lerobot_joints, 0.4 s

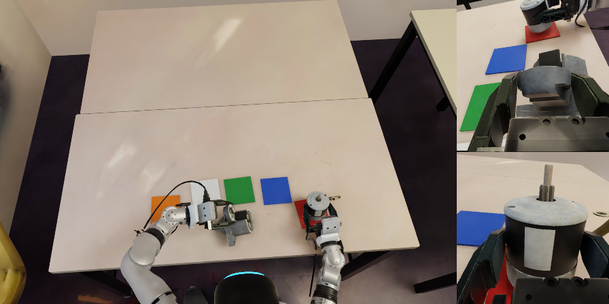R joints -3 -10 -24 7 7 -6 28, 339 -251 56, 99 10 -3, 10 -99 3, 68. L joints -75 51 -109 26 -83 -42 -47, 313 21 103, 14 -95 -27, -98 -9 -20, 50. Camera -18 41 1085, 48 -2 -88, -5 -100 0
{"right_j1.pos": -2.8, "right_j2.pos": -10.3, "right_j3.pos": -24.2, "right_j4.pos": 6.9, "right_j5.pos": 7.1, "right_j6.pos": -5.9, "right_j7.pos": 28.0, "right_grip.pos": 83, "left_j1.pos": -74.9, "left_j2.pos": 50.6, "left_j3.pos": -108.6, "left_j4.pos": 26.4, "left_j5.pos": -82.6, "left_j6.pos": -41.7, "left_j7.pos": -46.9, "left_grip.pos": 61}

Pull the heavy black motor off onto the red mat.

{"right_j1.pos": -4.2, "right_j2.pos": -8.5, "right_j3.pos": -24.7, "right_j4.pos": 14.7, "right_j5.pos": 8.8, "right_j6.pos": -16.9, "right_j7.pos": 30.7, "right_grip.pos": 61, "left_j1.pos": -74.9, "left_j2.pos": 50.5, "left_j3.pos": -108.6, "left_j4.pos": 26.4, "left_j5.pos": -82.6, "left_j6.pos": -41.7, "left_j7.pos": -46.9, "left_grip.pos": 37}
